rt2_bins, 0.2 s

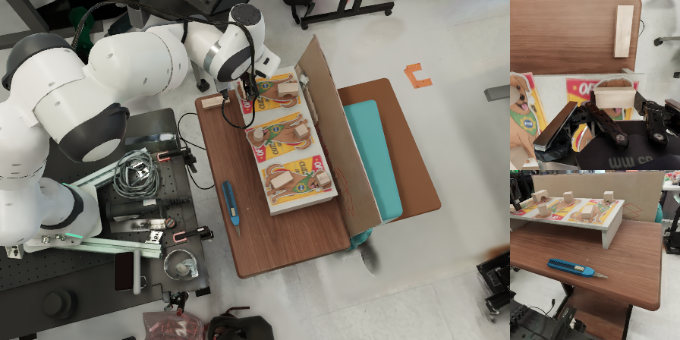R 570 267 94, -1 1 -100, -5 100 1, 60. Camera 459 -324 1159, 7 30 -95, 98 -21 1

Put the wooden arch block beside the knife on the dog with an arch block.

0 128 128 128 128 128 128 198
